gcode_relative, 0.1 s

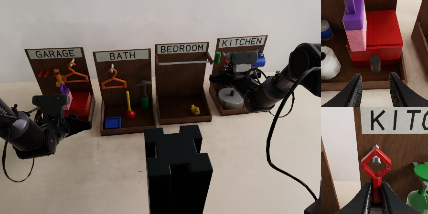R 556 -284 146, 98 8 -17, 8 -100 0, 11. L 416 234 69, 86 0 -50, 0 -100 0, 31. Camera -132 -8 579, 76 -5 -65, -7 -100 0

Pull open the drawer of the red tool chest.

T1 G91 G1 X0.0 Y0.0 Z0.0 A0.0 B0.0 C0.0 S0.0
T2 G91 G1 X8.3 Y-0.3 Z-5.5 A0.5 B0.3 C-0.3 S31.5
